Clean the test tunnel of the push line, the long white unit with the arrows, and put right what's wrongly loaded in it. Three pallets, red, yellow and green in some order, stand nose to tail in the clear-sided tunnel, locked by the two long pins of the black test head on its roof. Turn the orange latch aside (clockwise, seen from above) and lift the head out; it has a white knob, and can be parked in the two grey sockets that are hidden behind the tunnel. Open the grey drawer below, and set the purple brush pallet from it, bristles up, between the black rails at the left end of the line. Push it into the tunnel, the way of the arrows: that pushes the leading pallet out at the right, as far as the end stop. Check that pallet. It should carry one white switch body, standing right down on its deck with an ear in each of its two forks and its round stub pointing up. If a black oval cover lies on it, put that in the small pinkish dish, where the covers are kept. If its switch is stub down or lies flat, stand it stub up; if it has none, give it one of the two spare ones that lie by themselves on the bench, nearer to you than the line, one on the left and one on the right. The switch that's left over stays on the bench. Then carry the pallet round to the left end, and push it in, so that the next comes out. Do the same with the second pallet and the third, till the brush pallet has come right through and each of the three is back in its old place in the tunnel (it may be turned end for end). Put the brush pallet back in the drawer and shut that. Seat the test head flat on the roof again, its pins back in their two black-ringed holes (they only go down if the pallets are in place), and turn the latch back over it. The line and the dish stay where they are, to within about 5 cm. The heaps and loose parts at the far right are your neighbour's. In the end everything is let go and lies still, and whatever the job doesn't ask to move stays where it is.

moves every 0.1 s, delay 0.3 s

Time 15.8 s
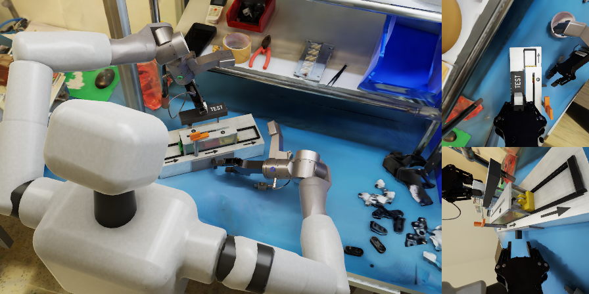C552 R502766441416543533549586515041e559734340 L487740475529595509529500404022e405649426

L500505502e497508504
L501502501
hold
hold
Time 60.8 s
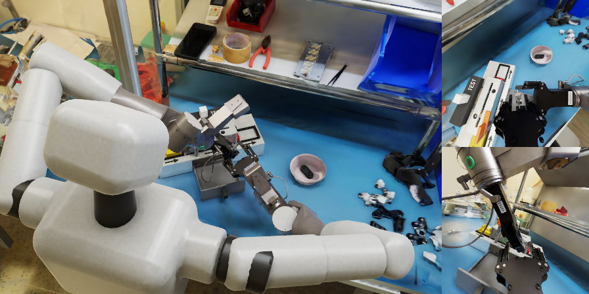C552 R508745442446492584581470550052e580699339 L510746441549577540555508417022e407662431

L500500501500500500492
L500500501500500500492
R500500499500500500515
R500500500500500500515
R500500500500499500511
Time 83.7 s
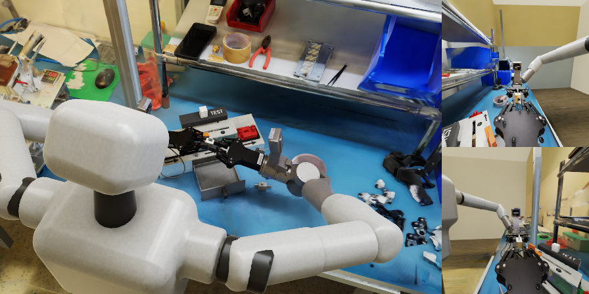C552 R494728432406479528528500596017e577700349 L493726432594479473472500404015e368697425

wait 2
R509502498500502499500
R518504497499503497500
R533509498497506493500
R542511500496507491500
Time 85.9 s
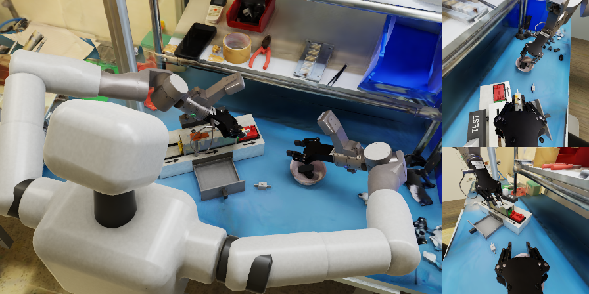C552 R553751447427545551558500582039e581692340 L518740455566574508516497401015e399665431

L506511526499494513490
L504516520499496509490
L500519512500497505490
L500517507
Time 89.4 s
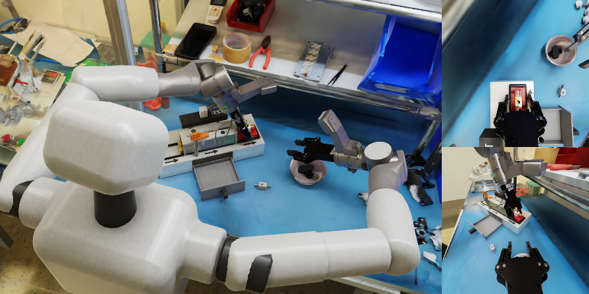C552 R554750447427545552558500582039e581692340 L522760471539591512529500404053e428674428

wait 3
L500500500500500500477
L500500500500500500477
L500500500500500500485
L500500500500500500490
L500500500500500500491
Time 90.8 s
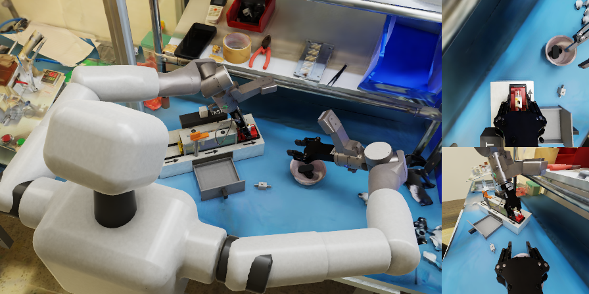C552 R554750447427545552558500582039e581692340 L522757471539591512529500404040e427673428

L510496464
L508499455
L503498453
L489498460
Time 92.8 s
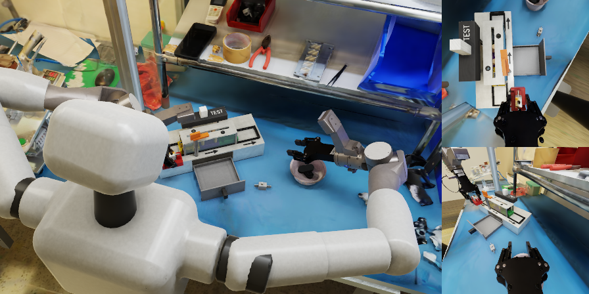C552 R554750447427545552558500582039e581692340 L464754443539591511527500404040e364667423

L497511511
L500508502
L500503500
hold
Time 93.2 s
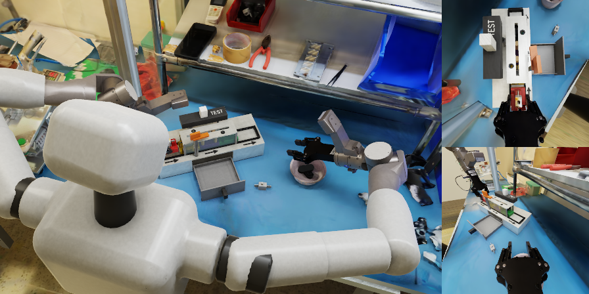C552 R554750447427545552558500582039e581692340 L461757453539591512529500404040e363668422

hold
L504502500
L507505501
L508505502
L508504503
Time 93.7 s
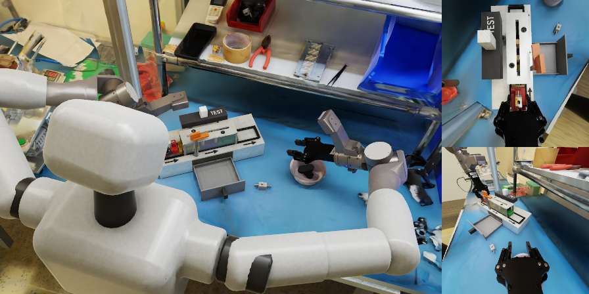C552 R554750447427545552558500582039e581692340 L461758453539591512529500404040e364669423

L510502504
L510500504
L506500502500500500514
L502500501500500500514
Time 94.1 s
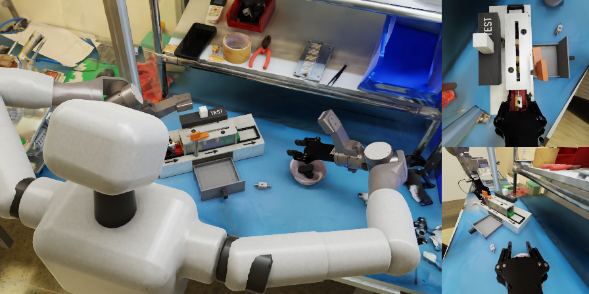C552 R554750447427545552558500582039e581692340 L465760454539591512529500404040e367669425

L501500500500500500511
hold
hold
hold
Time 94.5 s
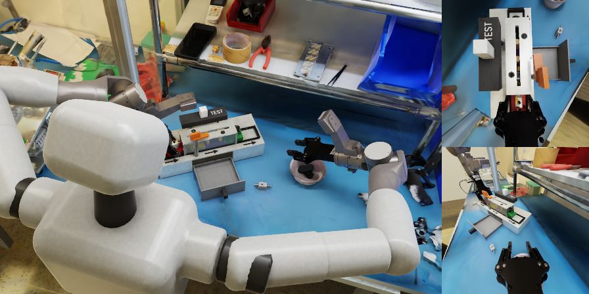C552 R554750447427545552558500582039e581692340 L466760454539591511528500404053e368669426

hold
L492499498501500501500
L484499495501500503500
L475499492501500505500
L472499491501500505500
L481500488501500504500
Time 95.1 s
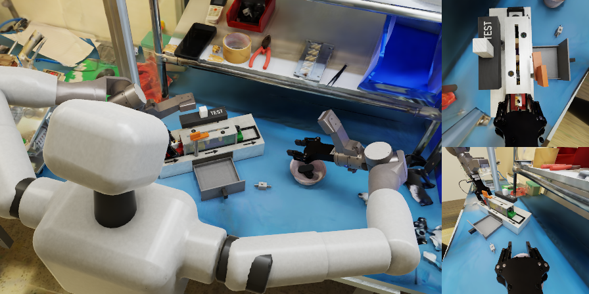C552 R554750447427545552558500582039e581692340 L463760453537592512529501404053e367669425

L491501486e496493496
L500502482e501492499
L503502481
L508502488
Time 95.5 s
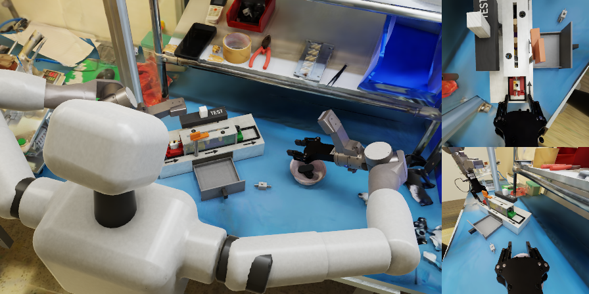C552 R554750447427545552558500582039e581692340 L456760449532594513529503404053e363668422

L510501496
L517500504
L523500507
L522500507
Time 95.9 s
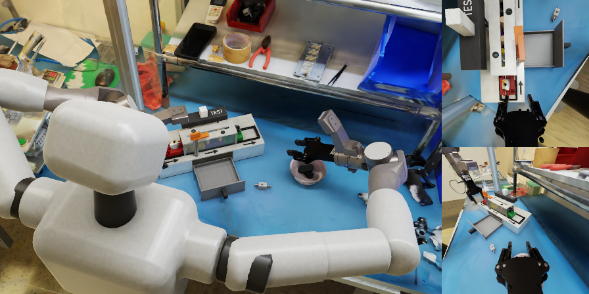C552 R554750447427545552558500582039e581692340 L459761444532594513529504404053e367666424

L518500506
L514500504
L510499503
L505499502
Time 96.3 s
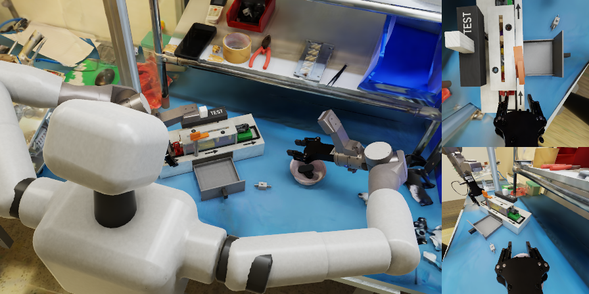C552 R554750447427545552558500582039e581692340 L467761446532594513528504404053e373666427

L502499501
hold
hold
R496500502500498496500 L497494494
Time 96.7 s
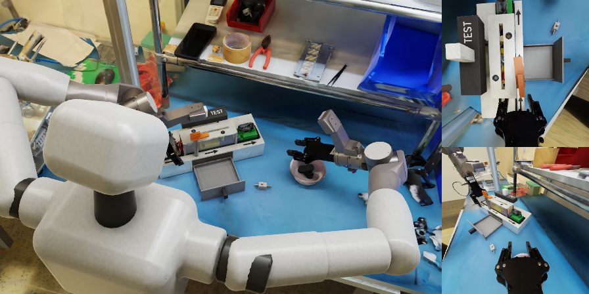C552 R554750447427545552558500582039e581692341 L469761447532594513528504404053e375666428

R492499505500495492500 L493488488
R484496510500491486500 L496485481
R480495513500488481500 L502484478
R474492517501485478500 L515482471
R472492518501484475500 L526481465
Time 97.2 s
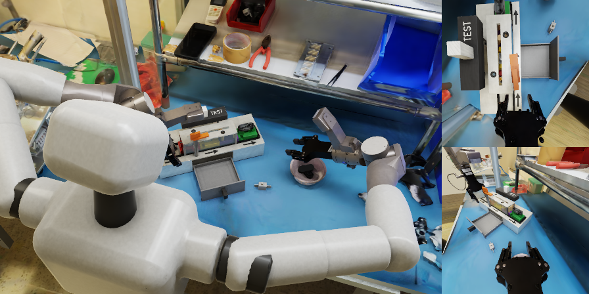C552 R550751449431557545550492586039e580689345 L468757442532594513529503404053e375663427

R470491519500483474500 L540483467500506498492
R470490519500482474500 L549487472500510496492
R471491519501482474500 L549493482500510495486
R471492519500483474500e477482538 L545498488499511495490
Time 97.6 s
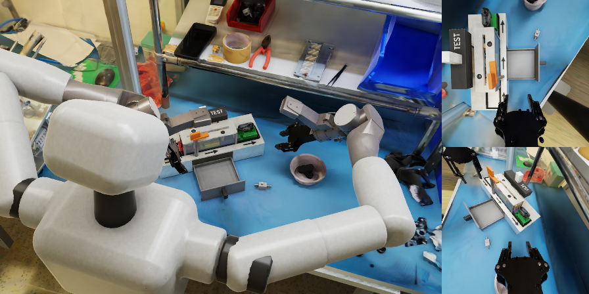C552 R542750455445577532528480594039e577683355 L478751430533594512527503404051e382660428

R470495520497481477500e467484546 L532500494499507496490
R467497522495479480500 L521501496499504497495
R475501521494482483500 L510501497499503499500
R478503518494485488500 L503501499
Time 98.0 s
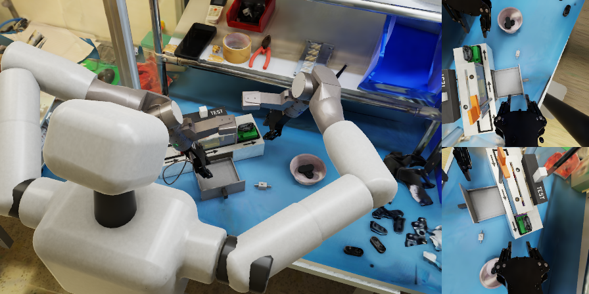C552 R530747462470593519494478597039e567676371 L495749425541591507514501401036e393660430

R486509513495491492500
R489516508497494495500e471499519
R495519503498497498500e483499510
R500517502
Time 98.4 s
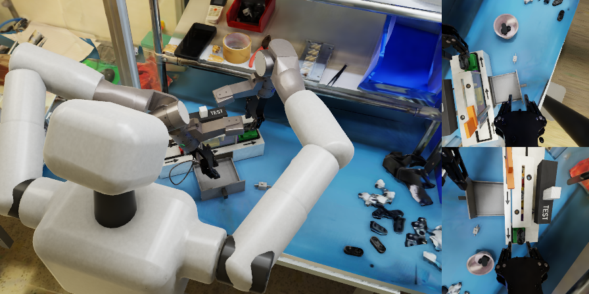C552 R521748469485599507469489595039e551673386 L498749424542591505511500401034e396661431

R501510501
R500506499
hold
hold
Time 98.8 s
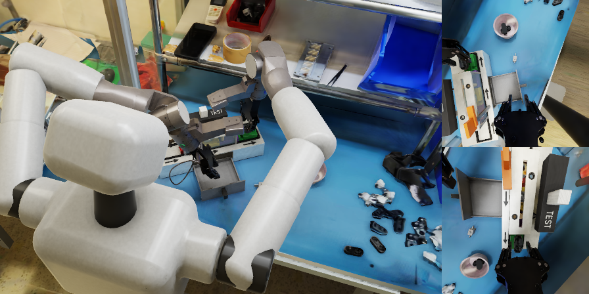C552 R520754470487599505467491594039e545674390 L498749424542591505511500401034e396661431

R501501500500500500474
R501501500500500500474
R501501500500500499484
R500501500500500499492
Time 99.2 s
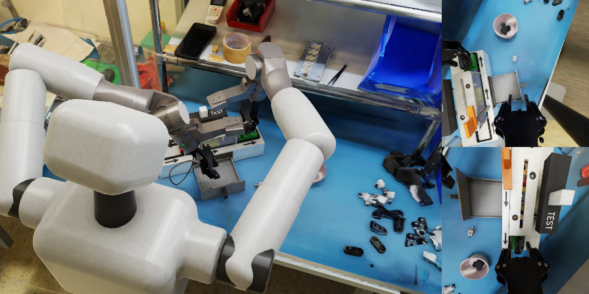C552 R520755470487599505467491594026e545674390 L498749424542591505511500401034e396661431

R500501500500500500492
R500501500500500500492
R502493499
R504485498
R511486494
R516491490
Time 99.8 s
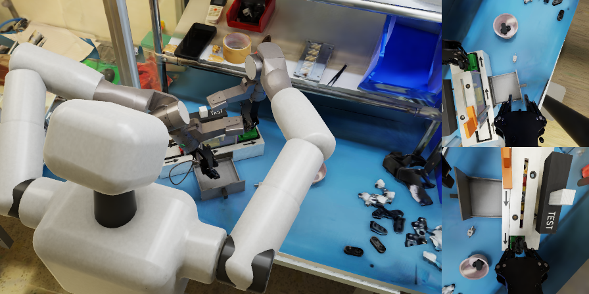C552 R521753470488599504467492594022e547673389 L498749424542591505511500401034e396661431

R527500482500501499490e521485484
R536505477e525485479
R547508471499502498490
R551509468
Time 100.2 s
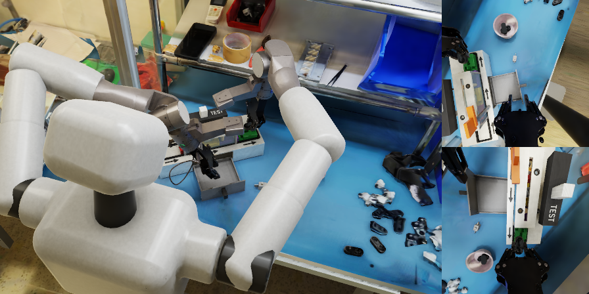C552 R527751466487599505467491594022e552671385 L498749424542591505511500401034e396661431

R552510466500502499490
R552509466500502498490
R548510468
R544510471500502499490
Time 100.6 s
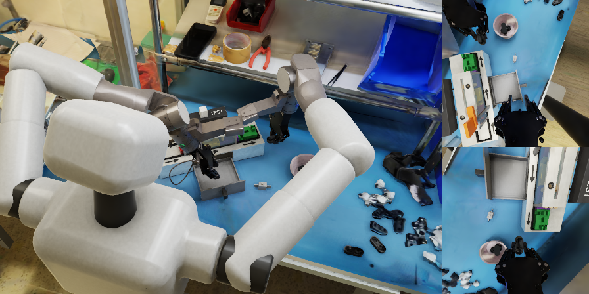C552 R550756453490599505470492595022e564668373 L498749424542591505511500401034e396661431

R534517475
R524522479
R512521485
R506517490
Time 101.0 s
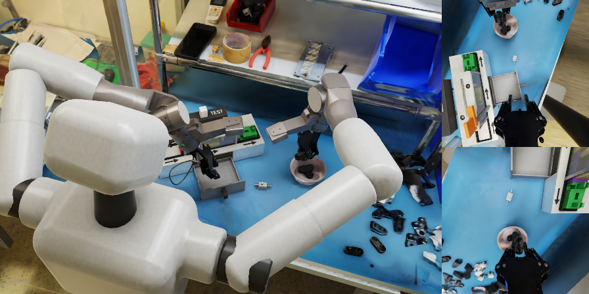C552 R566761442492600506471492596022e572669363 L498749424542591505511500401034e396661431

R500509495
R499504497
hold
hold
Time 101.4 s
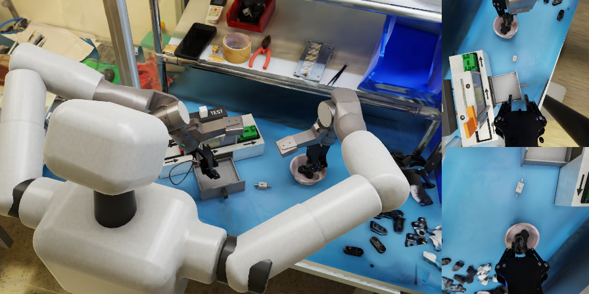C552 R569767439492600505472493596022e574671361 L498749424542591505511500401034e396661431

hold
R499507500
R499513501
R501515501
R501514501
R501508500499500500514
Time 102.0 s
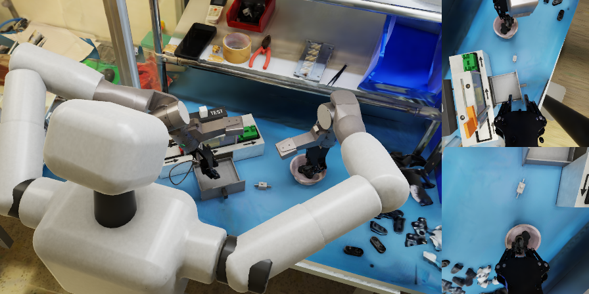C552 R568769439491599505471492596022e574672361 L498749424542591505511500401034e396661431

R501503499499500500510
R501500500500500500506
hold
hold
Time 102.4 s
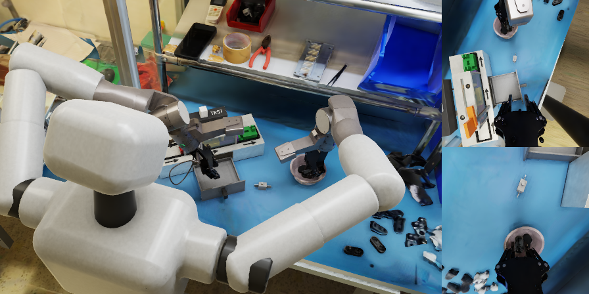C552 R569773439492600505471493596031e573674363 L498749424542591505511500401034e396661431

hold
hold
hold
hold
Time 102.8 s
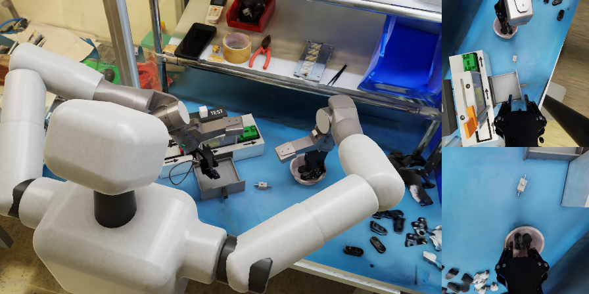C552 R569773439492600505471493596031e573673362 L498749424542591505511500401034e396661431

hold
R500491500
R500482500
R498476503501502503500
R497475504501504506500
R498481505501507510500 L509502502500502500500
R499487507501510513500 L519505503500503500500
R499491508501514517500 L535510505500506500500
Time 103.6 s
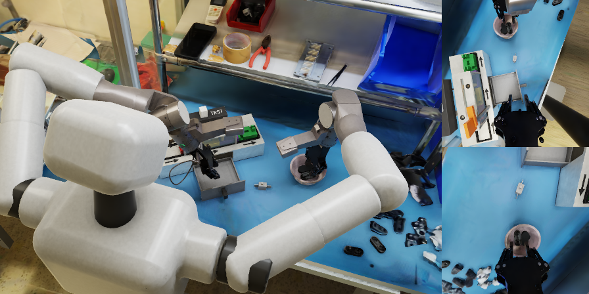C552 R568765439487599504474492596031e574672361 L498749424542591505511500401034e398662431

R498491509501516521500 L547513506500509501500
R499491509501517522505 L554518508500509501500
R499492509501517523505 L558521509500509501500
R498492508501517523505 L546529508499505501500
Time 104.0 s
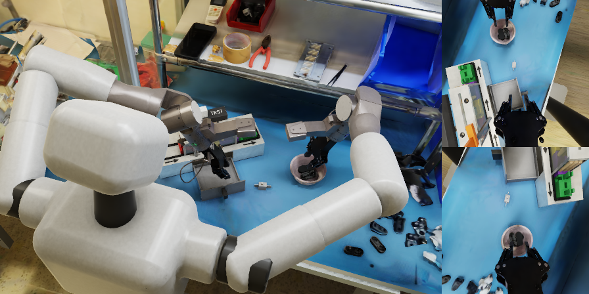C552 R566759443460591512498486599032e575676360 L514753427542591500500501400034e411666431

R499492508501517523500 L535534506
R498492508500516523500 L521529504
R498493508500516522500 L514521501
R498495507500514519500 L507510501e504517499
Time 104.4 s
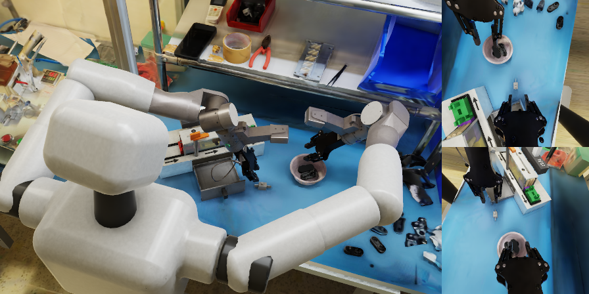C552 R564754447439575524523488596037e575682359 L530763430541591497493500400034e426672429

R499495504500512516500 L502504499e498514502
R499497503500508511500
R499498502500505508500
R499499501500503504500
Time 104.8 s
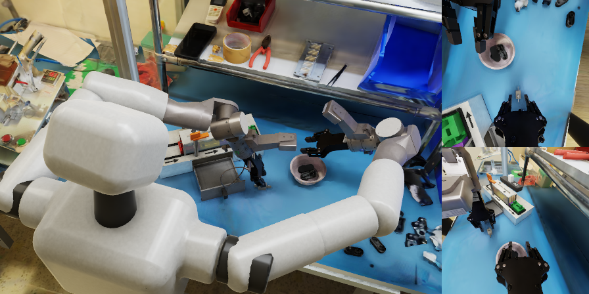C552 R563751450426554540546498589037e576689357 L533768430540591497493500400034e431679427

hold
hold
hold
hold
